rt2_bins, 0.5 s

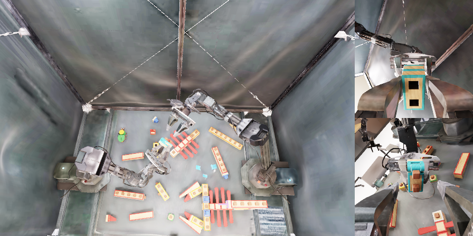R 167 32 271, -73 60 -32, 68 55 -49, 55. L 109 55 221, 74 -60 29, 66 57 -49, 31. Camera -220 17 1235, 43 -1 -90, 2 -100 2

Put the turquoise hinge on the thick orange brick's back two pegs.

0 118 135 115 128 128 128 50 128 128 121 128 128 128 255
